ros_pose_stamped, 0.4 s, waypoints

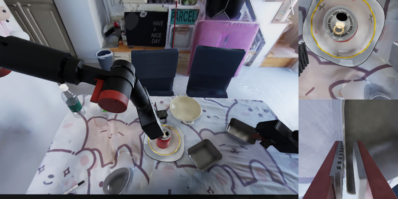R 422 -509 39, 42 15 -90, 57 73 39, 7. L 379 -29 204, 9 -30 -95, -97 -26 -1, 70. Base. Head 0 49. Camera 108 0 671, 66 0 -75, 0 -100 0
right_pose: {position: {x: 0.4218, y: -0.5093, z: 0.0395}, orientation: {x: 0.339, y: 0.912, z: 0.147, w: 0.176}}
right_gripper: {position: 0.0073}
left_pose: {position: {x: 0.3788, y: -0.0294, z: 0.2035}, orientation: {x: 0.783, y: -0.603, z: 0.125, w: 0.092}}
left_gripper: {position: 0.0700}
base: {forward: 0.0000, left: 0.0000, turn_left: 0.000}
head: {pan: 0.000, tilt: 0.849}

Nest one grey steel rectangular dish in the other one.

right_pose: {position: {x: 0.4187, y: -0.5131, z: 0.0474}, orientation: {x: 0.341, y: 0.913, z: 0.143, w: 0.175}}
right_gripper: {position: 0.0000}
left_pose: {position: {x: 0.3786, y: -0.0296, z: 0.2036}, orientation: {x: 0.782, y: -0.603, z: 0.125, w: 0.092}}
base: {forward: 0.0000, left: -0.0001, turn_left: 0.000}
